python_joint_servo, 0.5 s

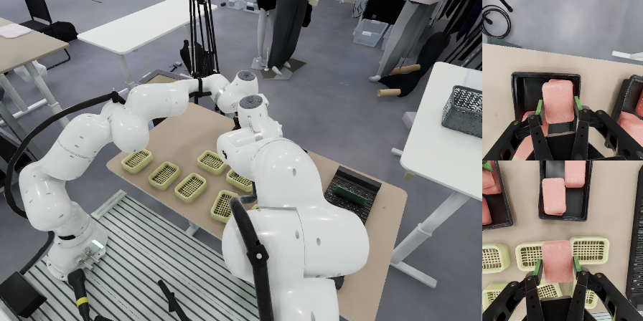R joints 23 13 13 -108 -15 131 45, 554 -50 132, 23 -1 -97, 1 -100 1, 55. L joints -20 51 -4 -58 11 117 -38, 763 128 54, 18 4 -98, 20 -98 -1, 55. Camera -68 -365 900, 57 37 -74, 54 -84 0
right.servo_j([0.404, 0.229, 0.225, -1.893, -0.255, 2.289, 0.791])
right.gripper.move(0.055)
left.servo_j([-0.348, 0.886, -0.073, -1.012, 0.190, 2.033, -0.662])
left.gripper.move(0.055)

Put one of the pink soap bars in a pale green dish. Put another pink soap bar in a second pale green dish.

right.servo_j([0.461, 0.055, 0.289, -2.183, -0.234, 2.421, 0.785])
right.gripper.move(0.031)
left.servo_j([-0.345, 0.798, -0.076, -1.049, 0.183, 1.982, -0.655])
left.gripper.move(0.031)
